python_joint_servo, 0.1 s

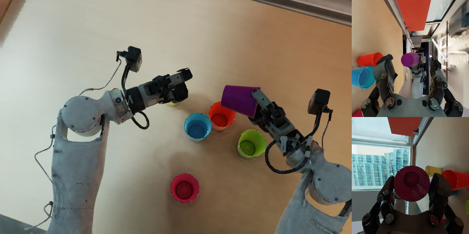R joints -70 -101 105 -88 -25 2 67, 529 -72 222, 63 76 -13, 3 -19 -98, 81. L joints 73 -102 -106 -87 16 -1 -65, 518 95 239, 65 -76 -5, -3 -9 100, 79. Camera 222 25 939, 28 9 -96, 30 -95 0
right.servo_j([-1.217, -1.763, 1.839, -1.537, -0.439, 0.040, 1.172])
right.gripper.move(0.081)
left.servo_j([1.272, -1.773, -1.853, -1.527, 0.275, -0.020, -1.142])
left.gripper.move(0.079)

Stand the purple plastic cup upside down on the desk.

right.servo_j([-1.262, -1.817, 1.827, -1.536, -0.331, 0.046, 1.124])
right.gripper.move(0.041)
left.servo_j([1.290, -1.788, -1.815, -1.489, 0.213, -0.022, -1.105])
